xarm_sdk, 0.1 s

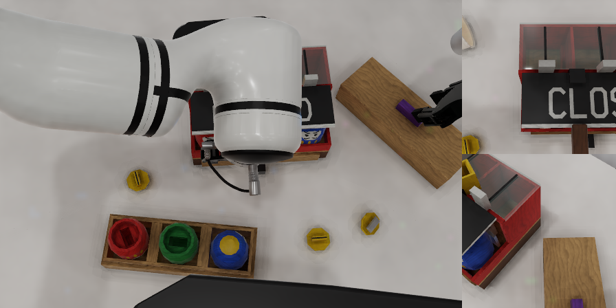R 408 -288 103, 32 25 -91, 61 -79 0, 34. L 343 -13 143, 26 -1 -97, -2 -100 0, 64. Camera 105 21 764, 36 -3 -93, -8 -100 0
right.set_servo_cartesian([408.1, -288.1, 103.3, -179.7, -24.0, 37.8])
right.set_gripper_position(451)
left.set_servo_cartesian([342.7, -12.7, 142.5, 179.9, -14.8, -0.9])
left.set_gripper_position(850)

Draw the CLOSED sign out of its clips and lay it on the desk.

right.set_gripper_position(448)
left.set_servo_cartesian([347.3, -11.4, 125.4, 180.0, -14.7, -1.0])
